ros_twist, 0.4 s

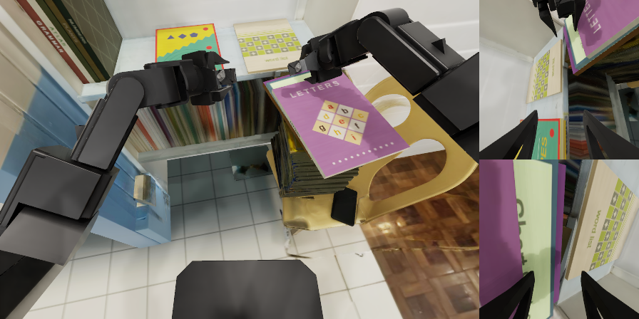R 732 -164 55, 57 26 -78, 71 32 63, 49. L 637 52 113, 65 -65 -39, -60 -12 -79, 50. Base. Camera 220 23 445, 50 0 -87, -1 -100 -1

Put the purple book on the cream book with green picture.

right_twist: {linear: {x: -0.141, y: -0.063, z: 0.077}, angular: {x: 0.14, y: -0.34, z: -0.08}}
right_gripper: {position: 0.050}
left_twist: {linear: {x: 0.000, y: 0.000, z: 0.000}, angular: {x: 0.00, y: 0.00, z: 0.00}}
left_gripper: {position: 0.050}
cmd_vel: {linear: {x: 0.000, y: 0.000}, angular: {z: 0.000}}
